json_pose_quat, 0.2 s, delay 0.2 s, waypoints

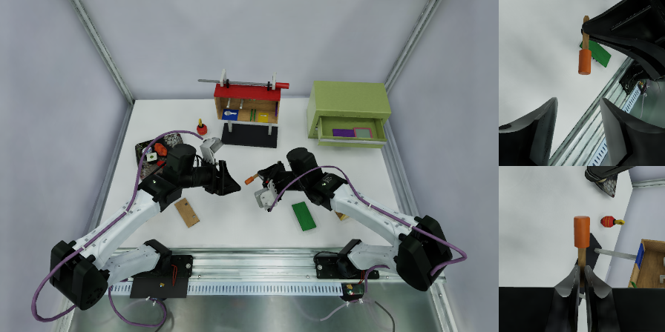R 249 -21 189, 25 83 -50, 48 34 81, 7. L 208 65 205, 36 -81 -46, -55 -59 60, 49. Camera -174 2 951, 51 1 -86, 1 -100 -1
{"right": {"position": [0.249, -0.021, 0.189], "rotation": [0.022, -0.280, -0.819, -0.501], "gripper": 0.007}, "left": {"position": [0.208, 0.065, 0.205], "rotation": [0.419, 0.837, -0.175, 0.304], "gripper": 0.049}}

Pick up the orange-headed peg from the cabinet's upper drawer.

{"right": {"position": [0.246, -0.016, 0.181], "rotation": [0.030, -0.269, -0.825, -0.495], "gripper": 0.000}, "left": {"position": [0.208, 0.066, 0.205], "rotation": [0.416, 0.840, -0.173, 0.302]}}
